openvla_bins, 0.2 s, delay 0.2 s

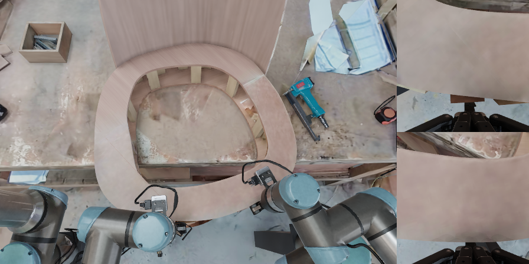R 210 231 836, -2 35 94, 89 -41 17, 0. L -98 306 807, -2 35 94, 100 -8 5, 0. Camera 999, 2 -35 -94

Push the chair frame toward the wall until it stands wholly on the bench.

128 129 130 128 128 128 0 128 129 131 128 128 128 1
